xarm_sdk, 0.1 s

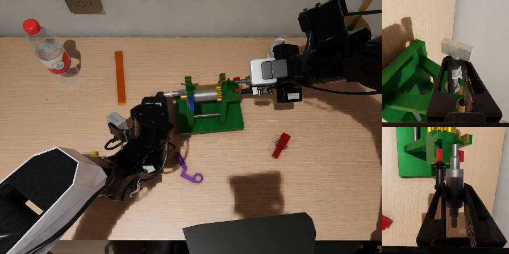R 391 -119 169, 36 50 -79, 91 -1 41, 18. L 411 89 96, 90 -15 -42, 42 0 91, 11. Camera 100 56 683, 37 -4 -93, -12 -99 0
right.set_servo_cartesian([391.3, -118.8, 168.5, 152.5, -27.5, 102.8])
right.set_gripper_position(162)
left.set_servo_cartesian([411.2, 88.9, 95.8, 114.6, 3.3, 82.2])
left.set_gripper_position(102)

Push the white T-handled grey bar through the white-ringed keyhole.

right.set_servo_cartesian([391.3, -118.8, 168.4, 152.5, -27.5, 102.8])
right.set_gripper_position(0)
left.set_servo_cartesian([412.0, 78.4, 95.8, 114.3, 3.8, 81.9])
left.set_gripper_position(0)
